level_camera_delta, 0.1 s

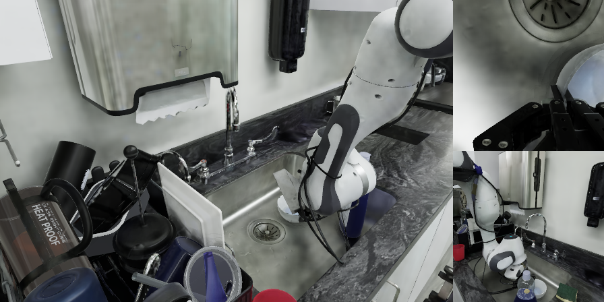R 226 630 740, -6 97 26, -23 -26 94, 6. Camera 668, -1 47 88, 100 2 0

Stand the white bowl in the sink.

R501500497500500500494
